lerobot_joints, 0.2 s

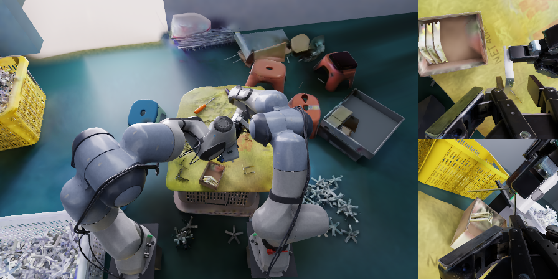R joints 3 49 2 -92 35 67 -19, 387 -106 118, -87 46 -14, 26 70 66, 2. L joints -46 5 -4 -135 7 151 64, 359 -123 156, 17 -11 -98, 85 -49 20, 36. Camera -190 -26 1188, 52 -1 -85, -2 -100 0
{"right_j1.pos": 3.1, "right_j2.pos": 48.8, "right_j3.pos": 2.2, "right_j4.pos": -92.0, "right_j5.pos": 35.3, "right_j6.pos": 66.7, "right_j7.pos": -19.0, "right_grip.pos": 2, "left_j1.pos": -46.5, "left_j2.pos": 5.4, "left_j3.pos": -4.3, "left_j4.pos": -134.7, "left_j5.pos": 6.6, "left_j6.pos": 151.3, "left_j7.pos": 64.0, "left_grip.pos": 41}

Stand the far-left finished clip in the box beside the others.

{"right_j1.pos": 3.2, "right_j2.pos": 48.7, "right_j3.pos": 2.1, "right_j4.pos": -92.0, "right_j5.pos": 35.2, "right_j6.pos": 66.8, "right_j7.pos": -19.0, "right_grip.pos": 0, "left_j1.pos": -46.0, "left_j2.pos": 6.2, "left_j3.pos": -4.4, "left_j4.pos": -135.2, "left_j5.pos": 5.4, "left_j6.pos": 152.9, "left_j7.pos": 66.3, "left_grip.pos": 41}
